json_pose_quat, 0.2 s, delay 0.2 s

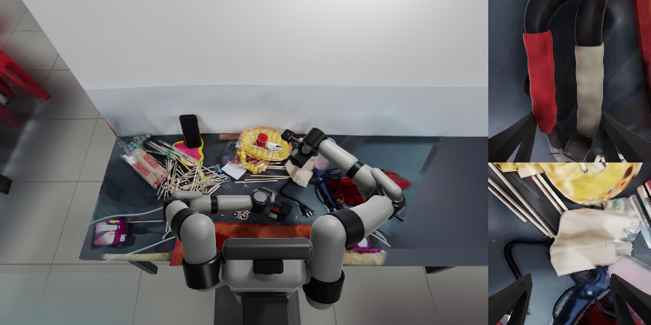R 476 -176 171, 23 10 -97, 73 -68 10, 68. L 318 -34 18, 1 0 -100, -89 46 0, 53. Camera -145 35 1221, 50 1 -87, -1 -100 -2
{"right": {"position": [0.476, -0.176, 0.171], "rotation": [0.001, -0.907, -0.402, -0.127], "gripper": 0.068}, "left": {"position": [0.318, -0.034, 0.018], "rotation": [0.002, -0.522, 0.853, -0.001], "gripper": 0.053}}

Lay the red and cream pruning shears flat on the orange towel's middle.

{"right": {"rotation": [0.001, -0.907, -0.402, -0.128], "gripper": 0.069}, "left": {"position": [0.269, -0.022, 0.059], "rotation": [0.004, -0.548, 0.836, 0.001], "gripper": 0.012}}
